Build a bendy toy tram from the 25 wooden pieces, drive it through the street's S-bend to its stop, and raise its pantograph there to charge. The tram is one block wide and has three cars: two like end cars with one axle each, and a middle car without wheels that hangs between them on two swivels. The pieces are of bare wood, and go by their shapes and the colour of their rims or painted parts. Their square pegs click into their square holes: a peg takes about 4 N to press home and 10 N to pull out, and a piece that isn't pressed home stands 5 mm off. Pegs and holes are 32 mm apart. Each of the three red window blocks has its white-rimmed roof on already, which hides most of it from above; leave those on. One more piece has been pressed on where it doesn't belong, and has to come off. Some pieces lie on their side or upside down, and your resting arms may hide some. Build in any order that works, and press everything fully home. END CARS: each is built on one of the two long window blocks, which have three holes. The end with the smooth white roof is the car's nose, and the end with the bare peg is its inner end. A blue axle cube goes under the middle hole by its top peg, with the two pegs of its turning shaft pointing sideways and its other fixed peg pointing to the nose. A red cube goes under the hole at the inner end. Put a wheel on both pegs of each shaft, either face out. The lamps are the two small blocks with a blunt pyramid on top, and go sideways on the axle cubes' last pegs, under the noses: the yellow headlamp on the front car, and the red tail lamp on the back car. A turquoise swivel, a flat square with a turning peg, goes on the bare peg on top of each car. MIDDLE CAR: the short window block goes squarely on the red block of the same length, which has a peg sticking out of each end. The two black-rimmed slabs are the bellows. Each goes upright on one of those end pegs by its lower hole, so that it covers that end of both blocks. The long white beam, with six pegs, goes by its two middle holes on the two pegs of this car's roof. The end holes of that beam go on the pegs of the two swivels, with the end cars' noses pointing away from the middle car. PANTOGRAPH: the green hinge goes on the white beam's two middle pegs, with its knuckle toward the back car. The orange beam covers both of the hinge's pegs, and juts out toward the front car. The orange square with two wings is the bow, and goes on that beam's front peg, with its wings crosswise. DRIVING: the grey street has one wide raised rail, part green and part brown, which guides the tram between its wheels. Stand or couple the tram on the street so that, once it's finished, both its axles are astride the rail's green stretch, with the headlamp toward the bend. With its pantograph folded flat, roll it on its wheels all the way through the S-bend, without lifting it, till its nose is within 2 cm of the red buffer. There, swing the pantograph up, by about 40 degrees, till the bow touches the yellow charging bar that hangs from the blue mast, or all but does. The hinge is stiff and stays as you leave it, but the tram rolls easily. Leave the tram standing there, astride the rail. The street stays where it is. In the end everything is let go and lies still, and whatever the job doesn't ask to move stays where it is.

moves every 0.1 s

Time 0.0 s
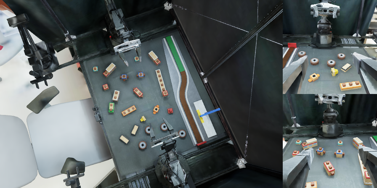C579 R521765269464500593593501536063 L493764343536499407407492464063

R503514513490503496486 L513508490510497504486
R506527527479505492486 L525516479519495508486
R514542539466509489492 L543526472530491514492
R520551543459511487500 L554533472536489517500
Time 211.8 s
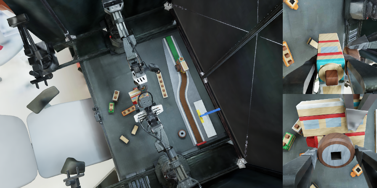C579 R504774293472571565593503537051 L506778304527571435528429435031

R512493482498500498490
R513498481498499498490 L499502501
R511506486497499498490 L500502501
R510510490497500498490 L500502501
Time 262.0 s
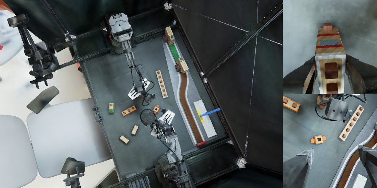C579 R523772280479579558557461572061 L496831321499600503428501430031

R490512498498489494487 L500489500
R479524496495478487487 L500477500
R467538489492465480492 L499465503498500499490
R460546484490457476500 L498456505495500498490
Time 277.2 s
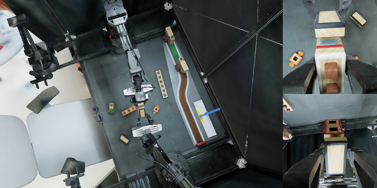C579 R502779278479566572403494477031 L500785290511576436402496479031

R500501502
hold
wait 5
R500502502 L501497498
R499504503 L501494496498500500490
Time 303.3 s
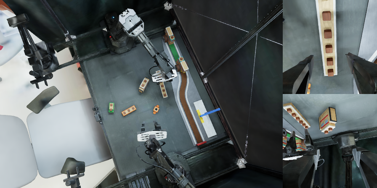C579 R511784269487574567401492490046 L537824335500600498597501523047

L499502502
hold
L499501502
hold
hold
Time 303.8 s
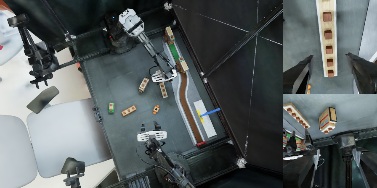C579 R511784269487574567401492490046 L537825335500600498597501523047

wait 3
L500510500
L501521500
L501530500
L500534501
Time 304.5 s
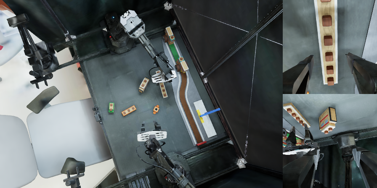C579 R511784269487574567401492490046 L537832335500600498597501523047

L500530501
L500527501
L500517501
L499508500
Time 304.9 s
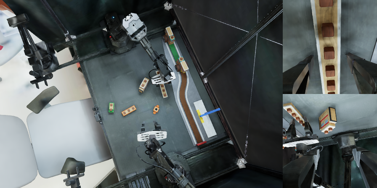C579 R511784269487574567401492490046 L537839335500600498597501523047

L500503500
L499502501
L499502501500499500460
L500502500500499500460
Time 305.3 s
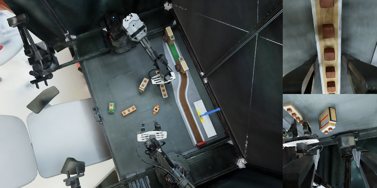C579 R511784269487574567401492490046 L537839335500600498597501524032

L500501500500500500467
L499501500500500500470
L499501500500500500470
L500501500500500500470
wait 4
L500487500
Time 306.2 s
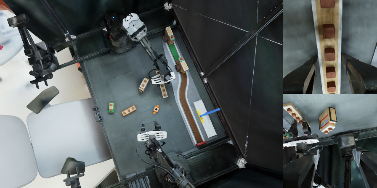C579 R511784269487574567401492490046 L537839335500600498597501524031

L501473500
L498464497499502499490
L499457491497505497490
L487453480495517494490
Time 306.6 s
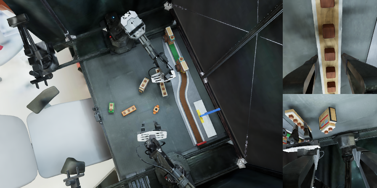C579 R511784269487574567401492490046 L535832336499600499598501521031

L474451469494528492490
L461449462493536490490
L455447462492540489490
L459453479496537491490
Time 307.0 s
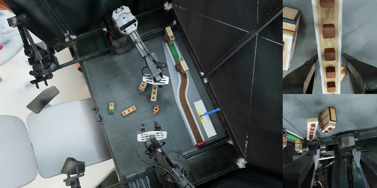C579 R511784269487574567401492490046 L522817325506599492597492479031

L463460495501532493490
L470469514506528496490
L474473525510527497490
L481482522508519499490
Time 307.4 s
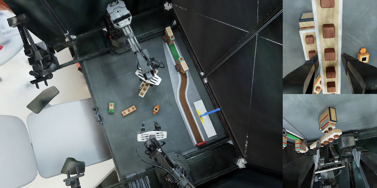C579 R511784269487574567401492490046 L512808330508600498585492447031

L486491516506512500490
L493504508502503502490
L497513502500498503490
L499510499499497502490
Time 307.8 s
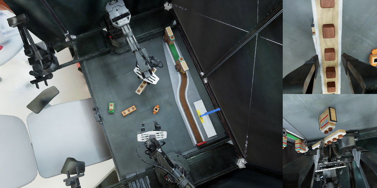C579 R511784269487574567401492490046 L510810333505600501582496444031

L500506499
hold
hold
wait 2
L488492496498500505490
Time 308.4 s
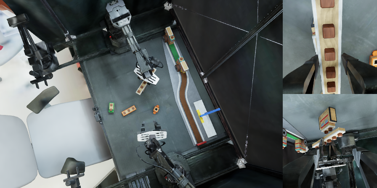C579 R511784269487574567401492490046 L509811333504600501583497445031

L474484493496501509490
L474485492496501509490
L479485492496500507490
L492497495498498503490
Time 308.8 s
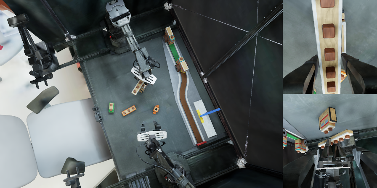C579 R511784269487574567401492490046 L502810332493600499585505447031

L504507498499496499490
L506506498499497498490
L503505500
hold
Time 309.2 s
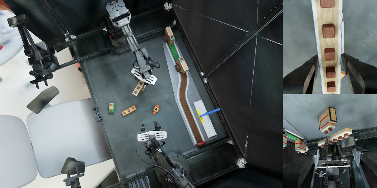C579 R511784269487574567401492490046 L503811331494600498586504449031

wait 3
L503502501
L505504501501499499490
L507505500501499498490
L507505500500499498490
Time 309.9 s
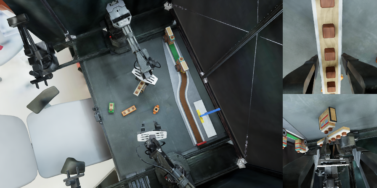C579 R511784269487574567401492490046 L505813332496600499587503450031

L506506500500499498490
L506507500500498498490
L503505500
L501502500
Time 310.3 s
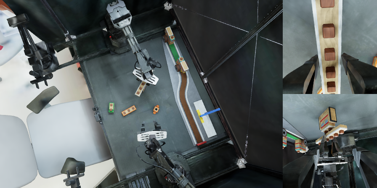C579 R511784269487574567401492490046 L507814332498600498588501452031

L500503500
L500504500
L500505500
L500504500
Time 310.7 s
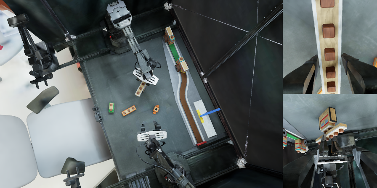C579 R511784269487574567401492490046 L507816332498600498588501452031

L500503500
hold
L500502500
hold
L500502500
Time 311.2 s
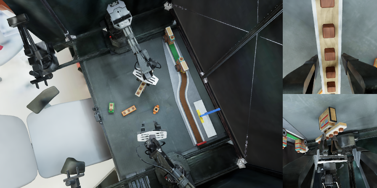C579 R511784269487574567401492490046 L507816332498600498588501452031

hold
L500502500
L500502500
L499504500
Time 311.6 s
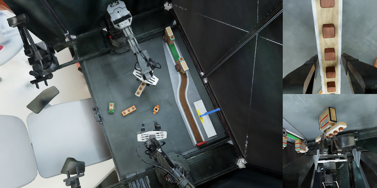C579 R511784269487574567401492490046 L507817332498600498588501452031

L500506501
L499508502502501500490
L499509503
L500509503
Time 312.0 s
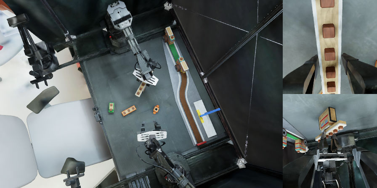C579 R511784269487574567401492490046 L507818332498600498588501452031

L499511504503501501490
L499513506504501501490
L498513506504501501490
L499510505503501501490
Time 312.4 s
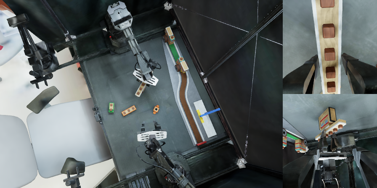C579 R511784269487574567401492490046 L507819332498600499588501452031

L499509505503501501490
L499506503502501500490
L500503501501500500490
L501499499500500500490
L500498498499500500490
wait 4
L500488500
L500476500
L498464505498501499490
L496455507495502497490
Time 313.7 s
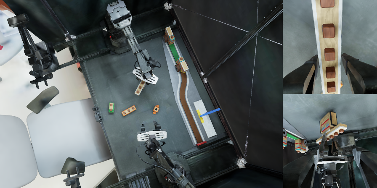C579 R511784269487574567401492490046 L506814334497600501588503452031

R500495514499511507500 L496459508493503497490
R500490528500523513500 L495468507493503497490
R501486546502536521500 L500475512494501497490
R504485556503543526500 L504478517495500497490
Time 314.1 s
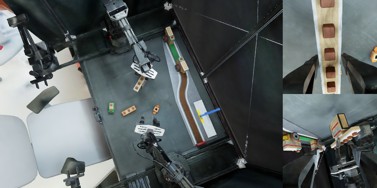C579 R510782279495572569406473521046 L505804338500600494587497451031

R506485563506546529500 L522478528495493497490
R508487565508547530500 L538478536496486497490
R509490565510546531500 L549482543497481497490
R510491565512545531500 L551485545497479498490
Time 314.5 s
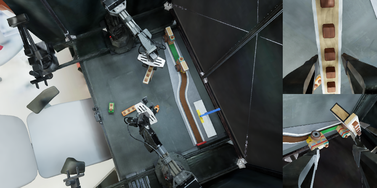C579 R512780302511567573450440562046 L519799350504600491595493468031

R513495565515544532500 L540488537498483498490
R516498565517544532500 L530491529498487499490
R518501565520543533500 L524491522499490498490
R521504565522542533500 L522490520498491498490
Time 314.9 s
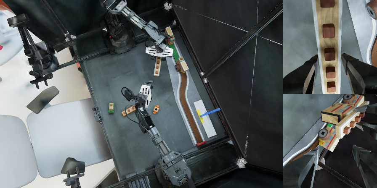C579 R516783324528560575515420558046 L529798362506600492599493486031

R523507563525540534500 L532489533498486498490
R526509563527539534500 L541488544498481498490
R529511561529537534500 L546490553499478498490
R532513559531536534500 L546494556500477499490
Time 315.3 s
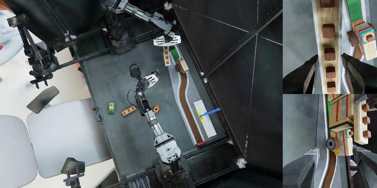C579 R523793345542551575568427511046 L542796378508599493599493510031

R535515556533534534500 L541499544500481501490
R537517554535533533500 L535503533500485502490
R538515548534529531500 L528505517500490502490
R537513542533525528500 L522506506500494501490
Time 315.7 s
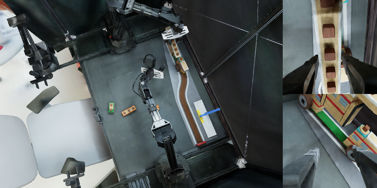C579 R534806362553541574584466458046 L553799390505600496596496527031

R531507532527519522500 L524512502500495502490
R526500524522515516500 L527519503500494503490
R517490514514508509500 L522521502500496503490
R509483507508504503500 L514520500500498501490
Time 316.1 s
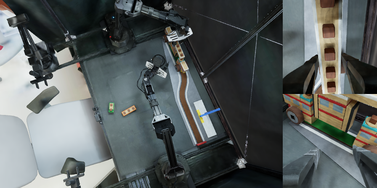C579 R541813369558536573580491441046 L559807391500600497594501533031

R505478504506502501500 L509510498
R504478503505501501500 L506503497
R504479502505501501500 L503498498
R505478502505501501500 L502497498
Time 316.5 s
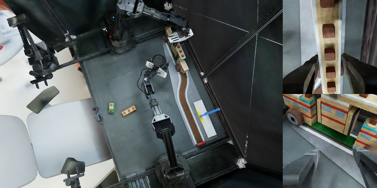C579 R541813369558535573580492440046 L560809391500600497594501533031

R504480501504501501500 L501498498
R504482501503501501500 L502497498
R503486501 L501498498
R502493500 L501498498
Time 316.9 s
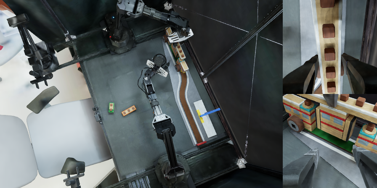C579 R542809370559534574579494439046 L560809391500600497594501533031

R501497500 L501498498
R500498500 L501498499
L501498499
L501498500
L501498500
L501498500
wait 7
L500502499
L499505499501500501490
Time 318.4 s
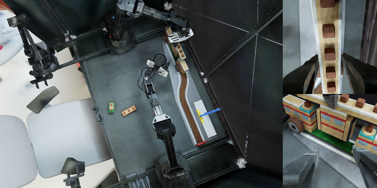C579 R542809370559534574579494439046 L561809391501600497594500534031

L499507500
L498508500
L498510500
L497511500
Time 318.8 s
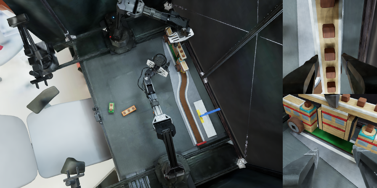C579 R542809370559534574579494439046 L562809391502600497594499534031

L496512500501501503490
L495513500501501503490
L495512500501501503490
L495512500501501503490
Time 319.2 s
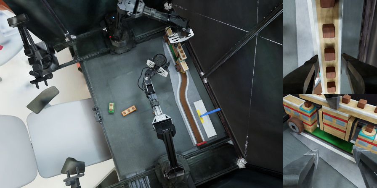C579 R542809370559534574579494439046 L562810391502600497594499534031

L494511500501501503490
L494511500501501503490
L494511500501501503490
L494511500501501503490
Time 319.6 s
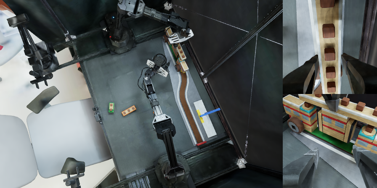C579 R542809370559534574579494439046 L562812391501600497594500534031

L496508500
L496508500
L496509500
L496509500
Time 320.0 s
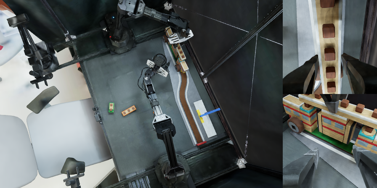C579 R542809370559534574579494439046 L562812391501600497594500534031

L497509500
L497508500
L496508500
L496507500
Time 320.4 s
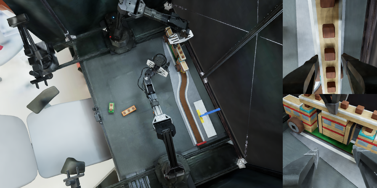C579 R542809370559534574579494439046 L562813391501600497594500534031

L496506500
L496506500
L497506500
L497505500
L498504500
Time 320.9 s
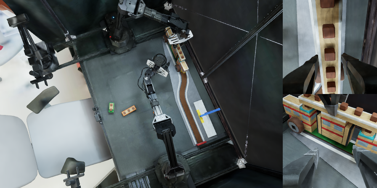C579 R542809370559534574579494439046 L561814391501600498594500533031

L498503500
L499503500
L500500500
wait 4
L500490500
L500480500
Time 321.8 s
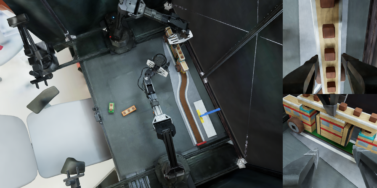C579 R542809370559534574579494439046 L560813391499600498594502533031

L501474500499501498490
L503471499498501496490
L503476499498501496490
L503480498498501496490
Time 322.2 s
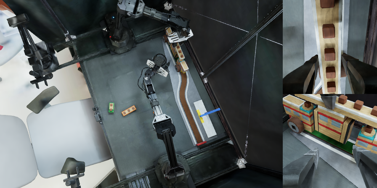C579 R542808370559534574579494439046 L559809391497600497595504532031

L504492499499501496490
L505501500499500497490
L504500500
L502499501
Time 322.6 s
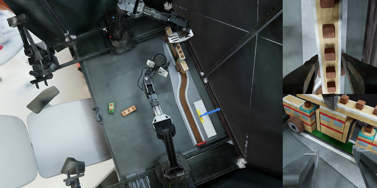C579 R542808370559534574579494439046 L560809390499600497595502532031

L501498501
L501498501
L501497501
L501497501
L501497501
L501497500
L501498500
hold
hold
hold
L501498500
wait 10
L500503501
L500506501
L500506502
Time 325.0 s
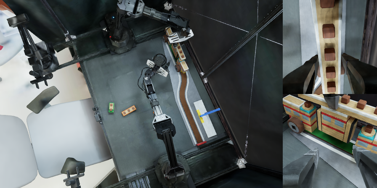C579 R542808370559534574579494439046 L561809390501600496595501532031

L498508502
L498509503
L497509502
L497509502
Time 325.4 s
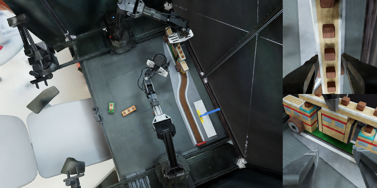C579 R542808370559534574579494439046 L561811390501600496595500532031

L497509502
L497509502
L497509502
L497509502
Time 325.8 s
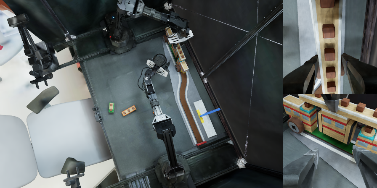C579 R542808370559534574579494439046 L561811390502600496595500532031

L497508502
L497509502
L497509502
L498509502
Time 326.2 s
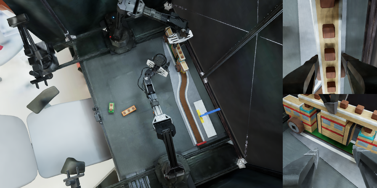C579 R542808370559534574579494439046 L561812391501600496595501532031

L498506501
L499505500
L500505500
L500506500
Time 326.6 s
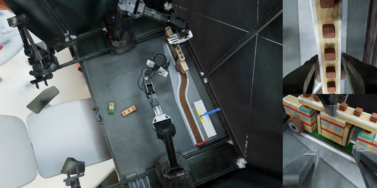C579 R542808370559534574579494439046 L561813391500600496595501532031

L499504500
L499504500
L499504500
L499504500
L499504500
L499503500
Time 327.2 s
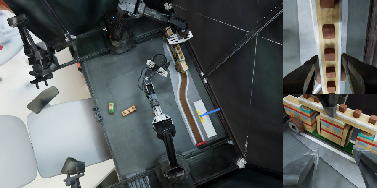C579 R542808370559534574579494439046 L561814391500600496595501532031

hold
hold
hold
L499503500
L498507501500501501490
